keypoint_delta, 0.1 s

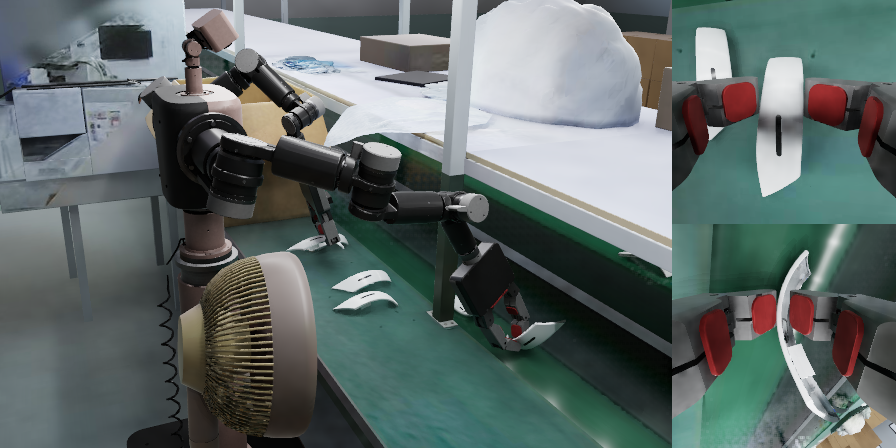R 435 852 1496, 48 87 8, 68 -43 60, 11. L -18 803 2037, 26 94 23, 32 15 -94, 12. Camera 867, 0 34 94, 100 0 0

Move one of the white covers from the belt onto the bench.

R498500501507497498493504501 L500500500496498511504502488
